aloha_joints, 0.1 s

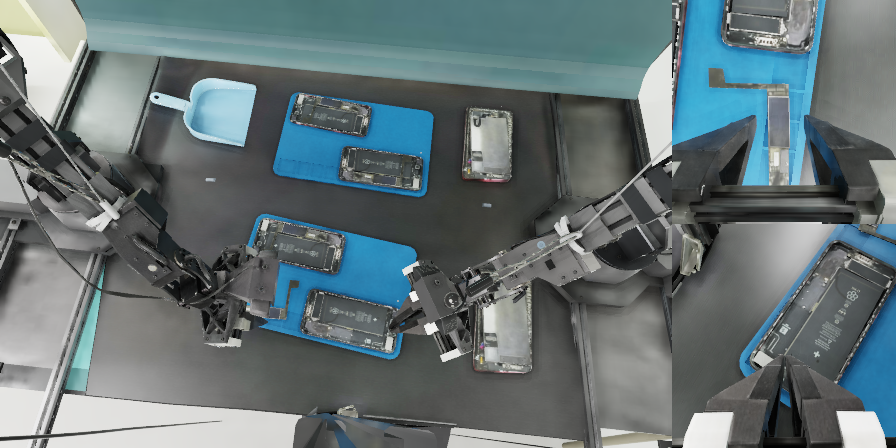R joints 28 6 52 0 -16 2, -179 -108 51, -33 66 -68, 90 44 -1, 0. L joints -34 6 38 37 26 -66, -173 117 48, -1 -48 -88, -100 -1 1, 35. Camera -320 -8 778, 39 2 -92, 10 -99 2
[-0.595, 0.104, 0.671, 0.654, 0.451, -1.152, 0.55, 0.483, 0.100, 0.911, -0.007, -0.273, 0.040, 0.00]

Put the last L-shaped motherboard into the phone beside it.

[-0.598, 0.119, 0.670, 0.657, 0.454, -1.158, 0.56, 0.488, 0.122, 0.922, -0.003, -0.299, 0.035, 0.00]
